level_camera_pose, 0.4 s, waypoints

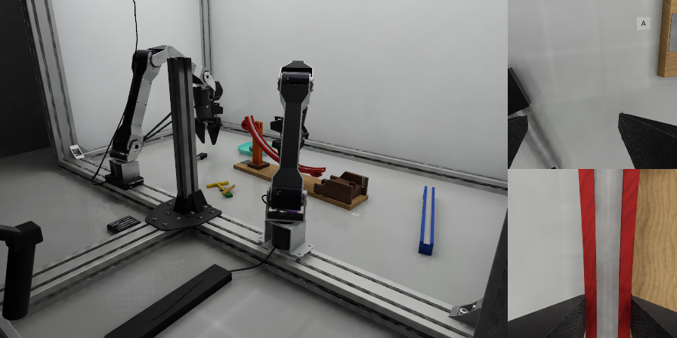R 105 423 1161, -16 98 11, 67 2 75, 28. L -171 418 1377, 12 99 -10, 68 -16 -71, 68. Camera 500, 0 36 93, 100 0 0
R526606540484598511567502575028 L457605594512599490568484429068

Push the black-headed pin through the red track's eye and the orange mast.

R526606540484598511567502575000 L445601596497600501591503459068
